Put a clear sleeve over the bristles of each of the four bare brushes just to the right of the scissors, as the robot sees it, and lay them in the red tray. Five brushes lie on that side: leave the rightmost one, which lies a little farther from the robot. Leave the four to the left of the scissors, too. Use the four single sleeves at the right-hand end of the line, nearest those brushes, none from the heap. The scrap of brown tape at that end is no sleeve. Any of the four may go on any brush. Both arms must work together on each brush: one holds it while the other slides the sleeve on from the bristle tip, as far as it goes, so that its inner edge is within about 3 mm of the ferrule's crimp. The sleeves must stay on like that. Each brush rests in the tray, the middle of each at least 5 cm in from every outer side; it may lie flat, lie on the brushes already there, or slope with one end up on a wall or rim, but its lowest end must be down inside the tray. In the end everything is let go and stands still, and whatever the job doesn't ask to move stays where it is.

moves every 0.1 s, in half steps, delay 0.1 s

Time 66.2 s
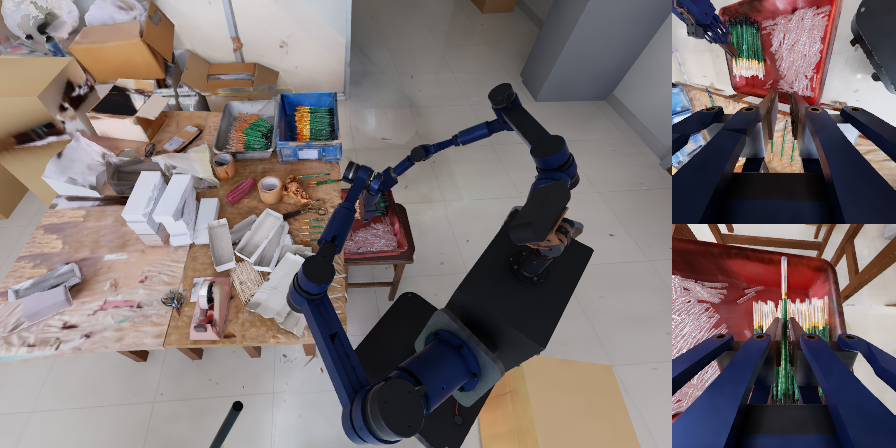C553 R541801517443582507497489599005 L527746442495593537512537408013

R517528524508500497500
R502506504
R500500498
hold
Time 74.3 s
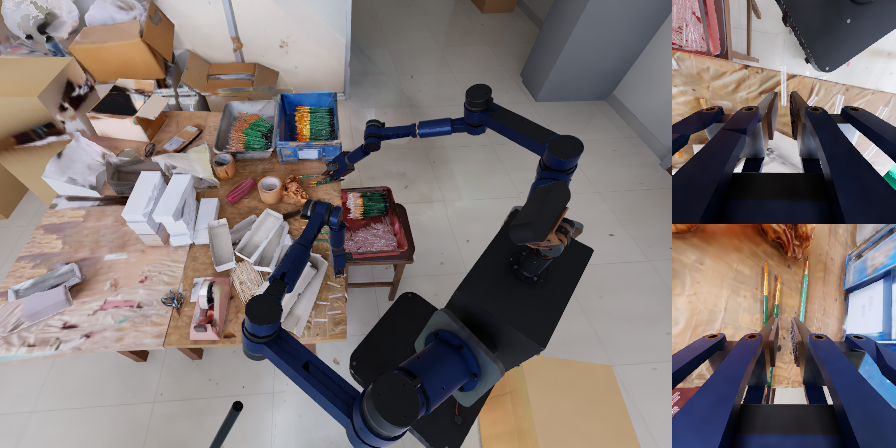C553 R489762512445578529479453586013 L503764390499600500520501402013

R498504500
R498504500
R496504498
hold
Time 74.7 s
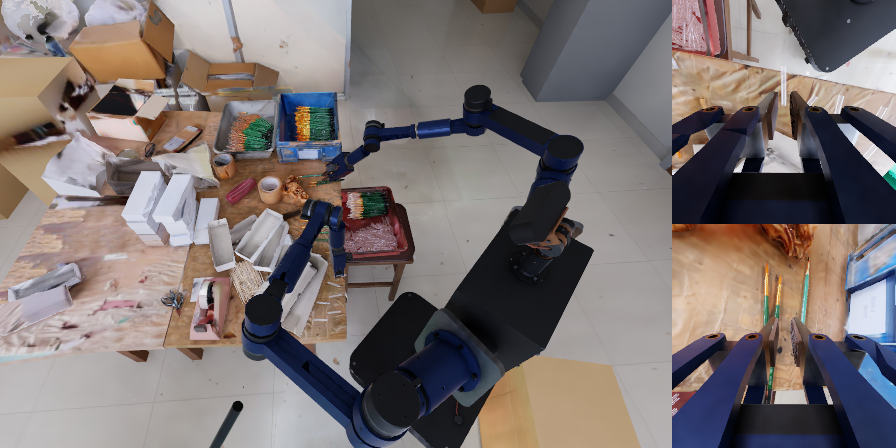C553 R488763512445578529479453586013 L503764390499600500520501402013

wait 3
R500502500
R500504500
R502504500
R502504500
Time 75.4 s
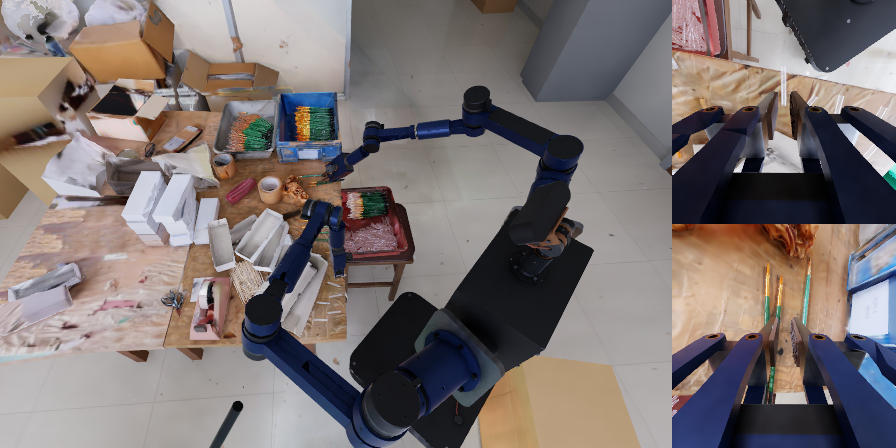C553 R488764512445578529479453586013 L503764390499600500520501402013

R500504500
R500506500
R500506500
hold
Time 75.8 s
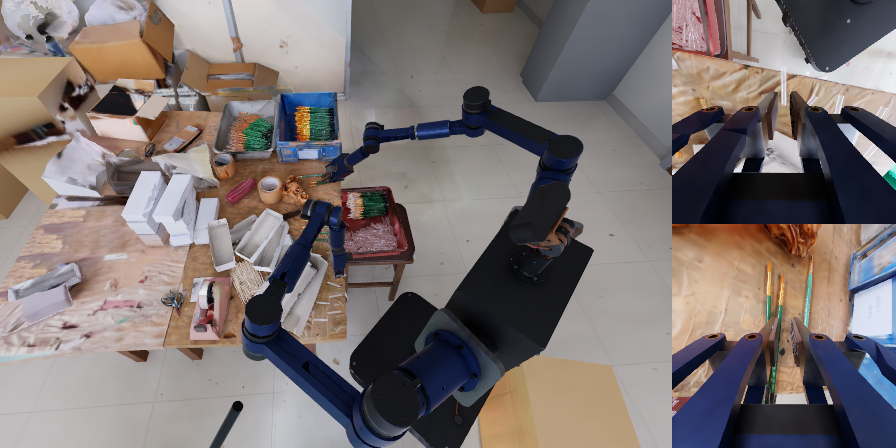C553 R488765512444578529479453586013 L503764390499600500520501402013

hold
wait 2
R500498500
R502498496
R502498496
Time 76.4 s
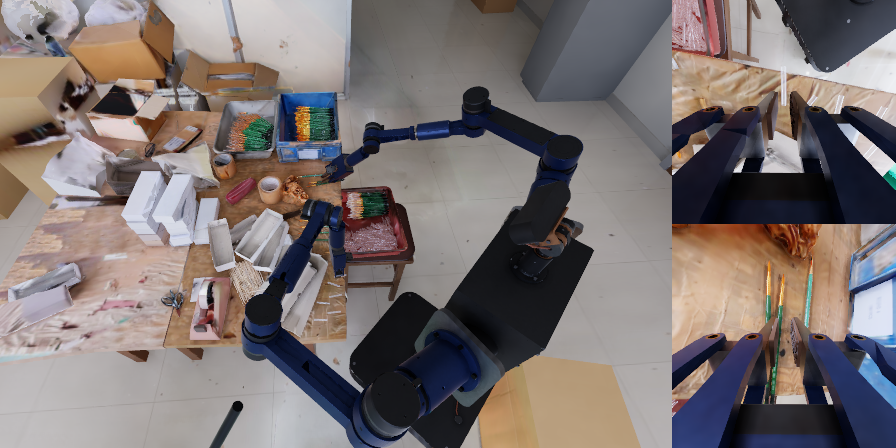C553 R488765511444578529480453586013 L503764390499600500520501402013

R502496498
R500496498
R500498496
R502498496
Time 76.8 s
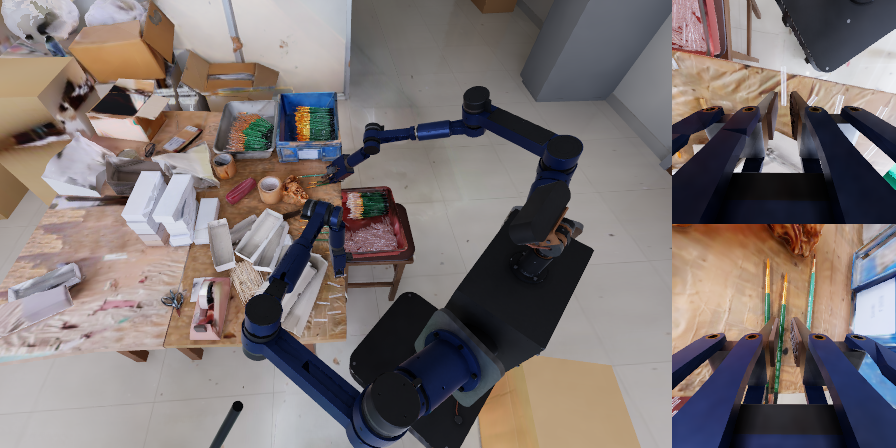C553 R489765510444578529479453586013 L503764390499600500520501402013

R502498496
R502500496
R502500496
R502500496
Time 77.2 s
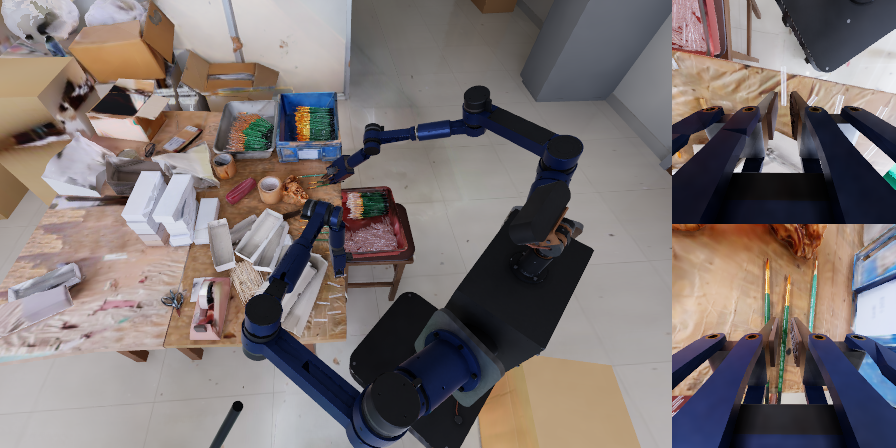C553 R489765509444578529479453586013 L503764390499600500520501402013

hold
hold
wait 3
R500486498
R500476498
